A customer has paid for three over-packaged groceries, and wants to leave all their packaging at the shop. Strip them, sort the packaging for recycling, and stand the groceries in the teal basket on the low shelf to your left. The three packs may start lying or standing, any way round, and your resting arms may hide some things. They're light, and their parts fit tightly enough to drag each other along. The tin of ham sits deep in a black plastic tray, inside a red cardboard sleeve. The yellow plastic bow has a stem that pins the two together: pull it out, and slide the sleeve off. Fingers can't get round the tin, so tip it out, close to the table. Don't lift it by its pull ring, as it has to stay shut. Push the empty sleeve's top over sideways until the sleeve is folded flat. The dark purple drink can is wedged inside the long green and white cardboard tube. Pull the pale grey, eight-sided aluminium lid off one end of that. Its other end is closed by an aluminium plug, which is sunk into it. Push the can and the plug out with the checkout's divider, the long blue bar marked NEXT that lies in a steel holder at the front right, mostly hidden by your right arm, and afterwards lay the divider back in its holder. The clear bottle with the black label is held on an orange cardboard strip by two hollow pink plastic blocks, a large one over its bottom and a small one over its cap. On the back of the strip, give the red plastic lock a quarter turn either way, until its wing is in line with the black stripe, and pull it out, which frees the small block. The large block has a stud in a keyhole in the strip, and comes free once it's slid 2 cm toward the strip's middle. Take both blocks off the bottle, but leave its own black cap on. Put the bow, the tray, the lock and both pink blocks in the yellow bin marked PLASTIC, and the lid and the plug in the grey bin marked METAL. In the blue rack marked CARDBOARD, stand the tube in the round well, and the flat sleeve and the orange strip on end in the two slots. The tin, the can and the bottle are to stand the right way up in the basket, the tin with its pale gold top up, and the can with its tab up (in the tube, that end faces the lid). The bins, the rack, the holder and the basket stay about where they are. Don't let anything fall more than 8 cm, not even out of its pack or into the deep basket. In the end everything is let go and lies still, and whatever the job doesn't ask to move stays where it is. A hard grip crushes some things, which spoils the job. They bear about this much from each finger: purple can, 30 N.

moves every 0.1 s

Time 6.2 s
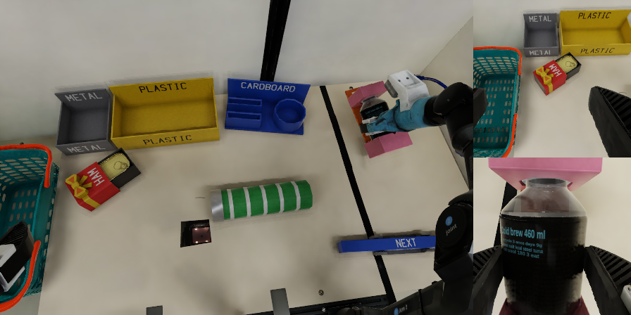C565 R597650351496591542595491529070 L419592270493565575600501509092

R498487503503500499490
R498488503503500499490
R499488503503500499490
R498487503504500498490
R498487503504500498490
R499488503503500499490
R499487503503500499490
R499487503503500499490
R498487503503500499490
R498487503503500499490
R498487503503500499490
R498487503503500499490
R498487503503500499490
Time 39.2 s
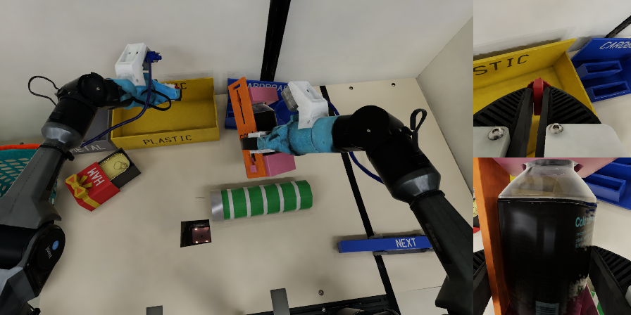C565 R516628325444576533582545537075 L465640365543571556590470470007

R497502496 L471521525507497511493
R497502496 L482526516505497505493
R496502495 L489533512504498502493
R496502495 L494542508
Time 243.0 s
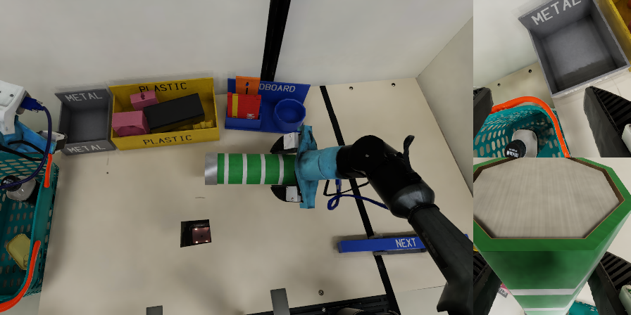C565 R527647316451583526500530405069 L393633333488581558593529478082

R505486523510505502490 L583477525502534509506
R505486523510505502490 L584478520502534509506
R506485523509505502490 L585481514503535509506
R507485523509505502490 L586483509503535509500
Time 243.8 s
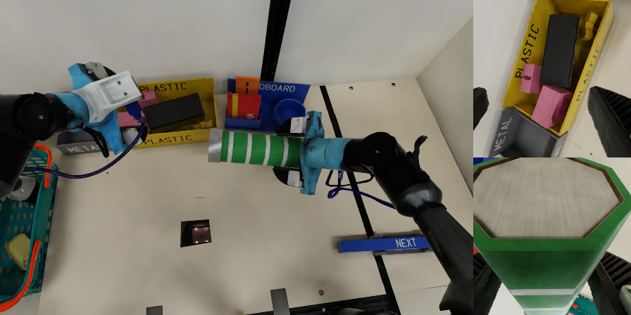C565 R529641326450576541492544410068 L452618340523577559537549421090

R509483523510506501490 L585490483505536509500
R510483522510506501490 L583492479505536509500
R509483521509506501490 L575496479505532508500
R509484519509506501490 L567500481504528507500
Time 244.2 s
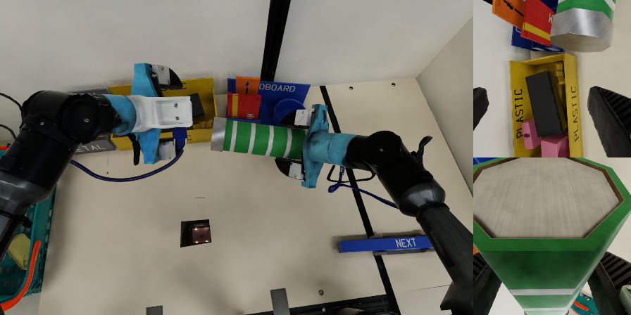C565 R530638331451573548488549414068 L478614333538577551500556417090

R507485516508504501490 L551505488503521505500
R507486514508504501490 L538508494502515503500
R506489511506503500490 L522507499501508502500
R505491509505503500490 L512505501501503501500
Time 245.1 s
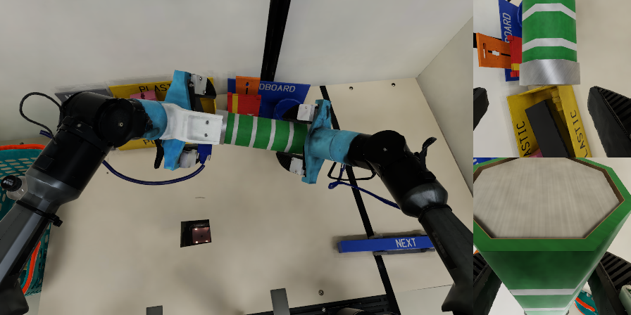C565 R531636333451570552487553416068 L490616330543578546483557420090

R505494507503503500490 L503501503
R504494506503502500490 L503502503
R503495504 L503501503
R501497502 L503502503
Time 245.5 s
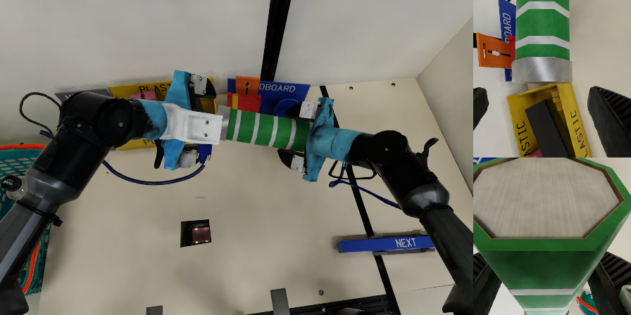C565 R532635334452569555485555418068 L490616330543578546483557420090

R500498501 L503501503
R500498501 L503502503
R500498501 L503502503
R500498501 L503502503
L503501503
L503501503
L503501503
L503501503
L502501503
L502500503
L501499502
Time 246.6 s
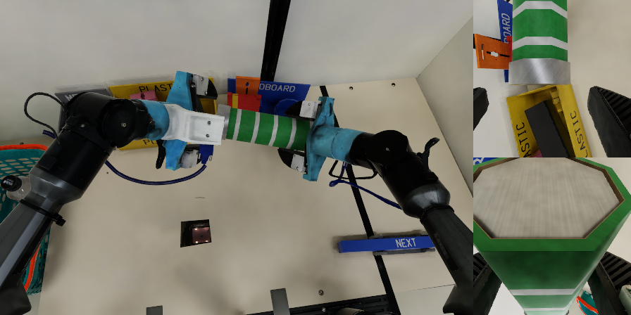C565 R532634335452568555485556418068 L490617330543578546483557420090

L501499502
L501499502
L501499502
L503506507
L506513513
L510520516501500499500
L513523517
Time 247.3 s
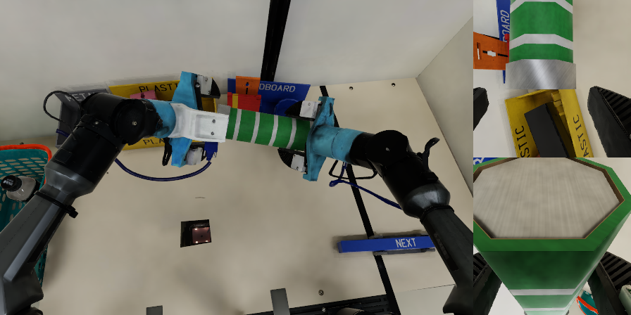C565 R532634335452568555485556418068 L492621334542578547483557420090

L514520515
L513518512501500498500
L509509507
L506502504
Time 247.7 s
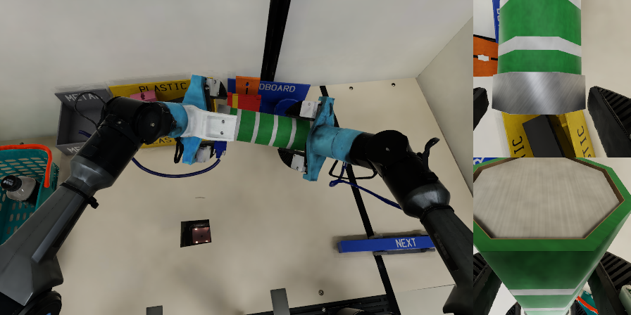C565 R532634335452568555485556418068 L495627338543577548484558420090

L503501500500500499460
L502501499499501499460
L502501499499500499460
L501501499499500499460
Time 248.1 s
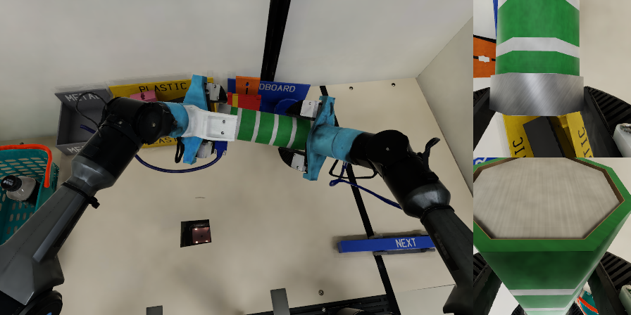C565 R532634335452568556485556419068 L495627338543577548484558420074

L501500499499500499460
L501500499499500499460
L492500500
L483499501
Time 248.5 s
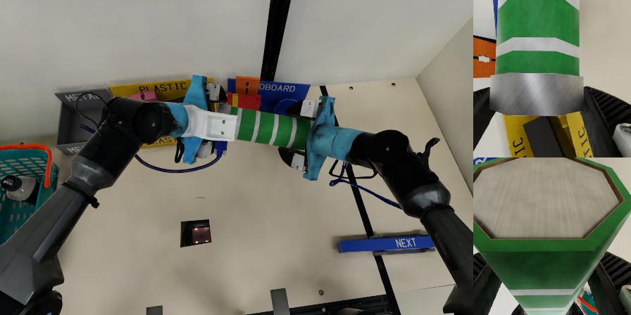C565 R532634335452568556485556419068 L495627338543577547484558420074

L476498501
L469497502
R502501500 L471496503
R503501500 L471494503
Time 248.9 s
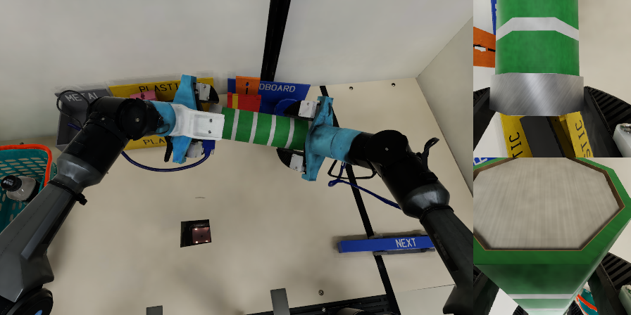C565 R531634335451568555485556418068 L490628338545577546484557420074

R503502501 L473494503
R504502501 L474493503
R502502501 L481493500
R502502500 L488493498500501500490
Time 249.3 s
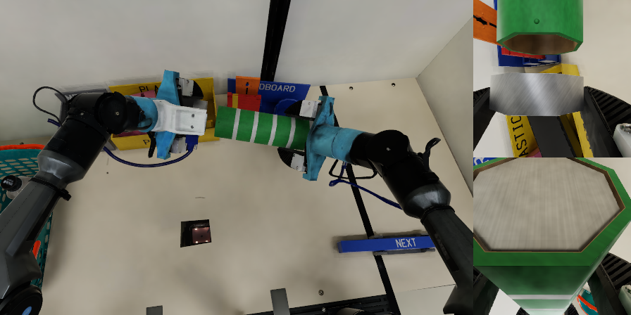C565 R532634335452568555485556418068 L482627341543577547485558420074

R501502500 L491493496
R501502500 L491493497
R501502500 L491492497
R501502500 L490492498
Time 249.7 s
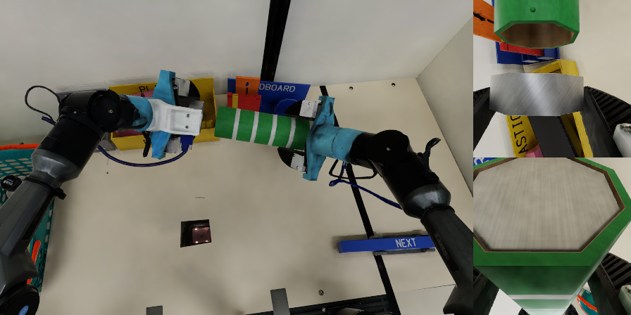C565 R532634335452568555485556418068 L480627341543578547483557420074

R501502500 L493493497
R501502500 L496494497
R501502500 L498494496
R501502500 L498494496
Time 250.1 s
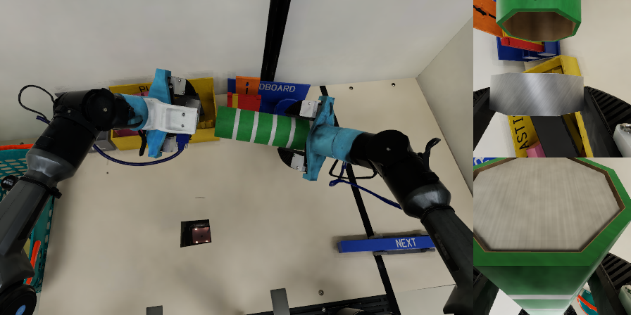C565 R532634335452568555485556418068 L478627341543577547484557420074

L499494496
L499494496
L499494496
L499494496
L499494496
L499495497
L499497498
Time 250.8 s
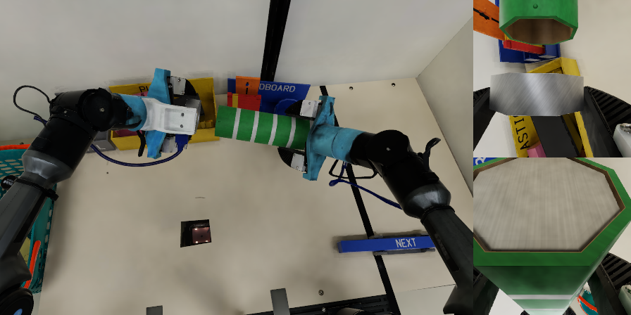C565 R532634335452568556485556419068 L479625340544577547484558420074

hold
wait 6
L487499508499494498490
L475497516498488496490
L453494527497478492490
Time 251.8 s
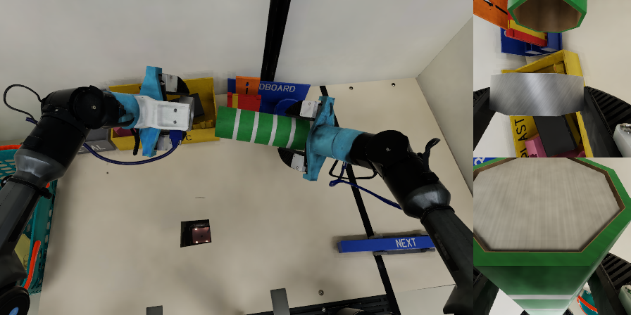C565 R532634335452568556485556418068 L473625342542577549491557418074

L439492535496472489490
L429494537496469488490
L425496537496468487490
L424501532496468486490
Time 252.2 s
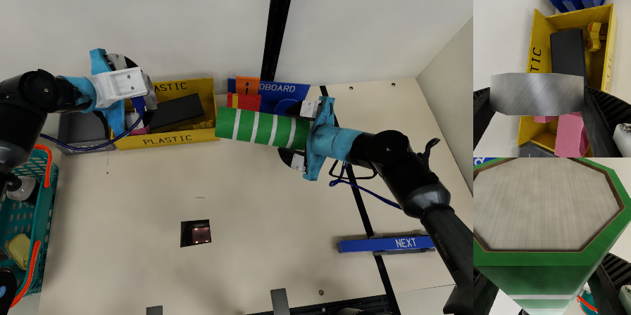C565 R532634335452568556485556418068 L449622353533574559526552419074

L423504529495468486490
L422511524494468486490
L422515520494469486490
L425526510491470485490
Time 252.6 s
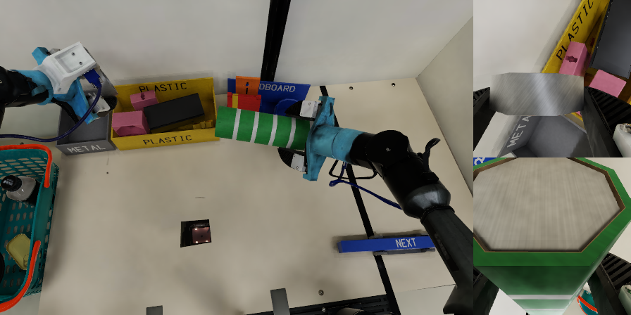C565 R532634335452568556485556418068 L423625360521574564561541432074

L429534504489471485490
L441536499490475487490
L451535498491479489490
L471537499495487494490
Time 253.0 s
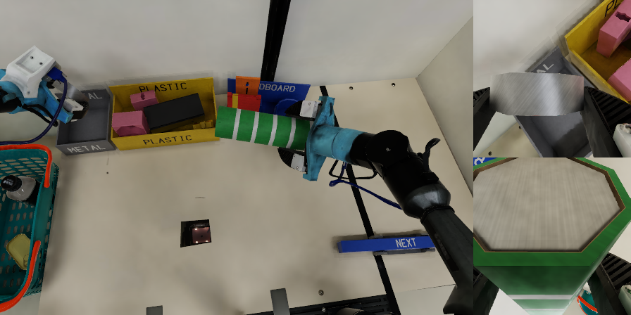C565 R532634335452568556485556418068 L402636358514578560582524449074

L487541502497494497490
L496545504
L499546506
L499540506
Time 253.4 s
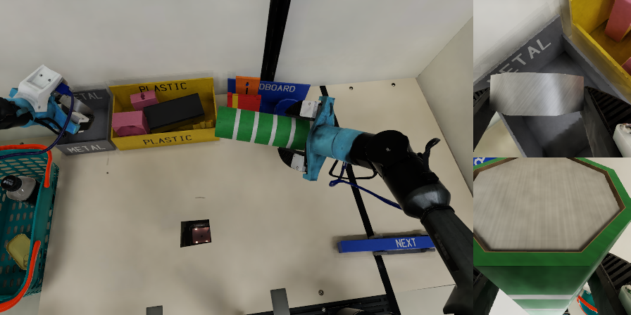C565 R532634335452568556485556418068 L401650358514580559585521451074

L498534505
L498520505
L498511505
L498504504
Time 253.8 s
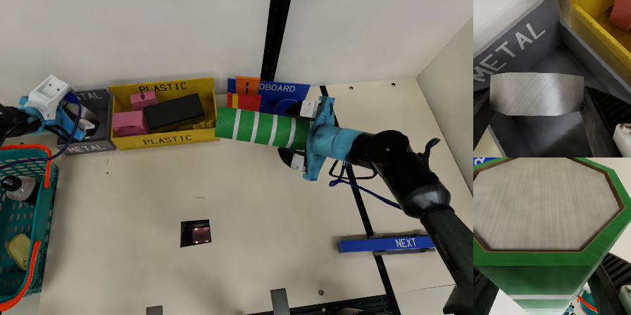C565 R532634335452568556485556418068 L401655358514580559584521451074

L499503504
L499503503
L499503503
L499504503
L499504503
L499504503
L499504503
L499504503
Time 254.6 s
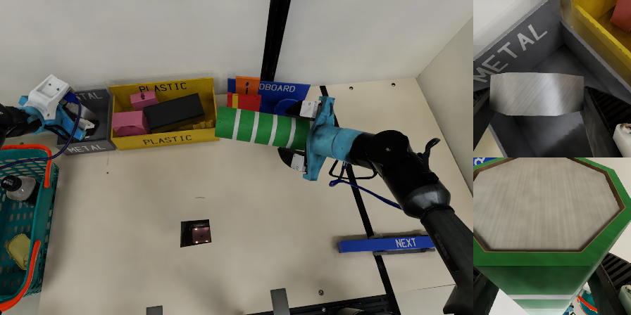C565 R532634335452568556485556418068 L401655358514579559585522451074

L499503502
L500503502
L500503502
L500503502
L500503502
L500503502
L500503501
hold
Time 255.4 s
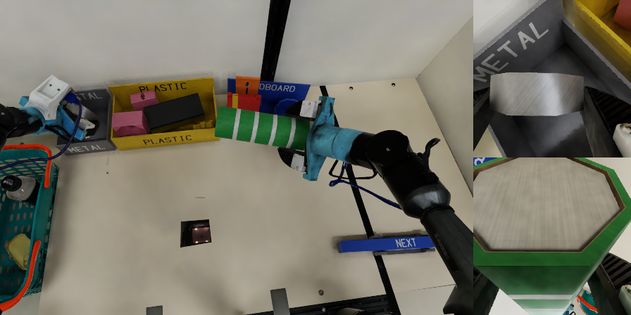C565 R532634335452568556485556418068 L400656359514579559585522452074

hold
hold
hold
L501500500500500500519
L501500500500500500519
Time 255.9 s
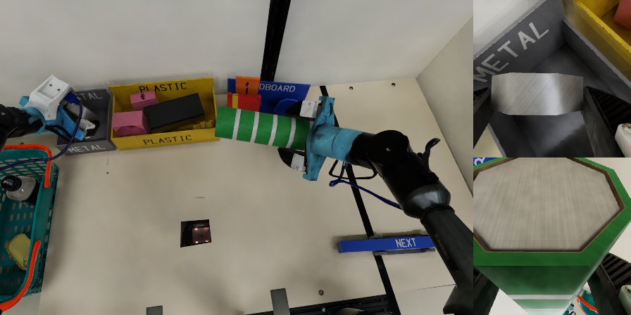C565 R532634335452568556485556418068 L400656359513579560585522452082

L501500500500500500515
hold
hold
hold
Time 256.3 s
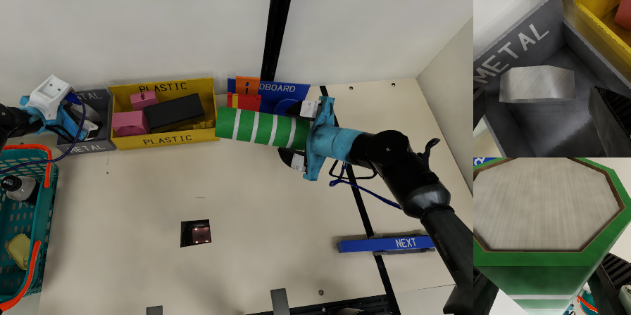C565 R532634335452568556485556418068 L400656359513579560585522452091

hold
L503485497
L506470494
L510451491
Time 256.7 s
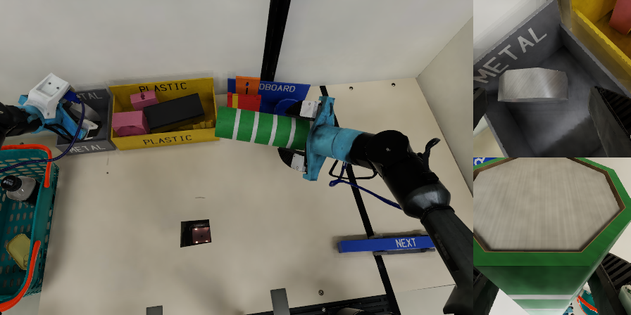C565 R532634335452568556485556418068 L401654358514579559585521452091

L511436490
R498499498501495496490 L530438492502504499500
R496498496503491492490 L549445493504508498500
R494495495505487489490 L568457493505513496500
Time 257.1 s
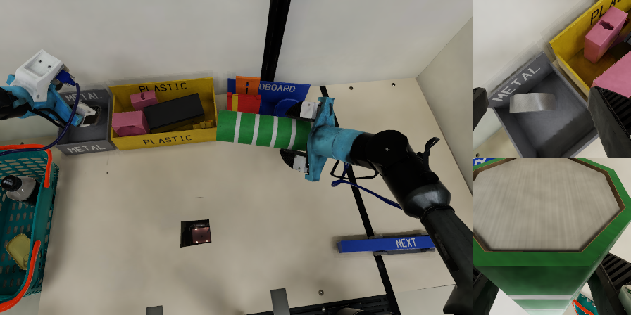C565 R533635334454570555491558419068 L412633357518577562582523448091

R492492494506486489490 L578464492506515494500
R490488494507485489490 L581467488506516493500
R490484495507486490490 L582470485506517492500
R491480496508486490490 L580469480506517492500
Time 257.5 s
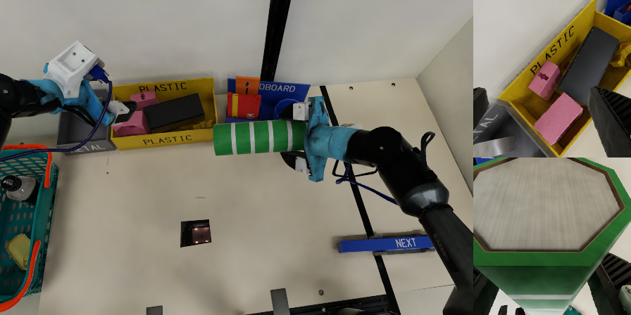C565 R531634333454572552510562422068 L439623354535570562574520436091

R491477497509486490490 L579468477507516492500
R492476498510487490490 L576467471507516492500
R492475499510487491490 L574467468507516492500
R492474500510488492490 L571467463507516492500
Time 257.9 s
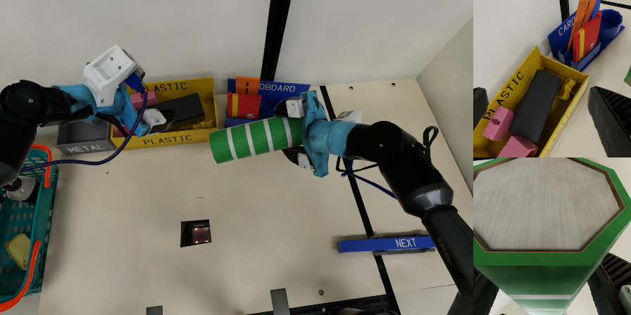C565 R529629333455573552527566430068 L466613344553562558562518424091

R491473500510488492490 L570469460506516491500
R491470500511489492490 L568472456505516491500
R490468500511490493490 L566475453504516492500
R490467499511491494490 L558481455503514493500
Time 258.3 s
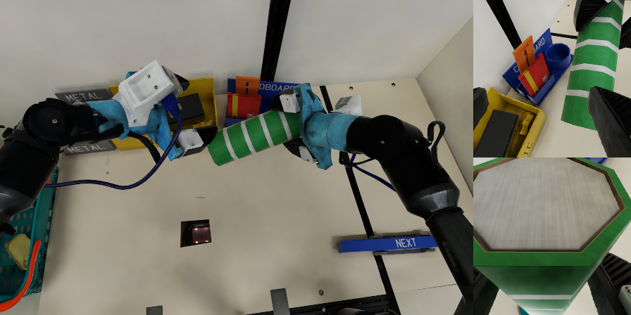C565 R527622333455571554540570441068 L489605329568554549548517414091

R490466498511492495490 L550486459502513494500
R490467497510492496490 L538493471501510495500
R490468496509493497490 L529498481500507497500
R492476497506495498490 L515499491500503498500
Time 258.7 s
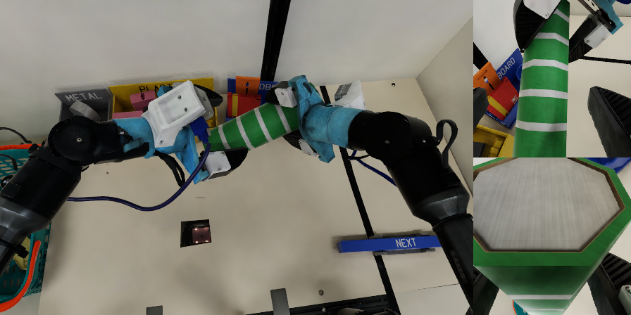C565 R524615333454569557546573449068 L502603320576551541539515409091

R495484497504497499490 L506499497
R497489498503498500490
R498491498
R498491498
